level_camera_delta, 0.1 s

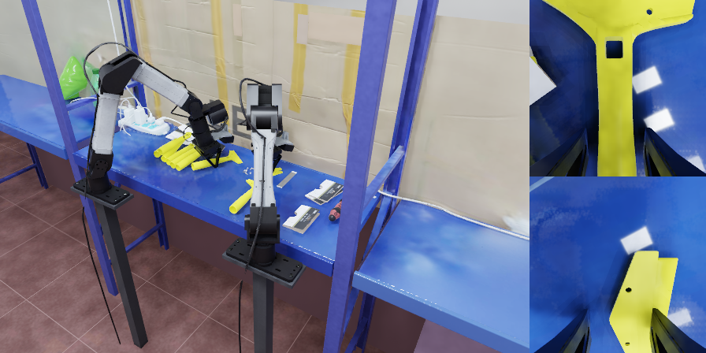R 10 734 1210, 4 100 3, 53 0 -85, 46. L -187 735 1256, 20 97 13, 56 0 -83, 45. Camera 749, 0 54 84, 100 0 0

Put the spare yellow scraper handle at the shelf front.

R500505495498500500489 L500500500500500500490
